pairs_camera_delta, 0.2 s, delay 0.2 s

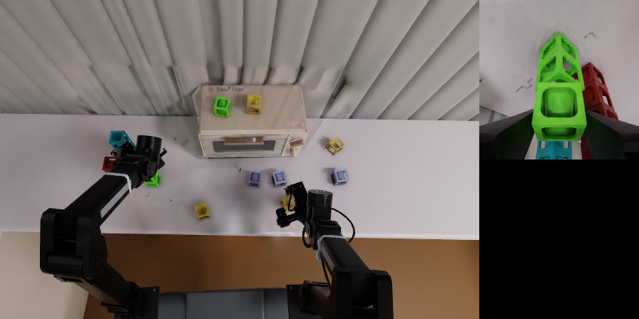R 184 158 904, -16 -10 98, -95 29 -13, 83. L -319 34 899, -37 4 93, -69 66 -30, 44. Camera 960, 0 -41 -91

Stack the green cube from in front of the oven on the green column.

R: position x=+1 y=+6 z=-1 rotation rx=-0.7 ry=-0.4 rz=-0.9 grip=+1 | L: position x=+0 y=+3 z=+7 rotation rx=+0.1 ry=+0.2 rz=-0.4 grip=-20
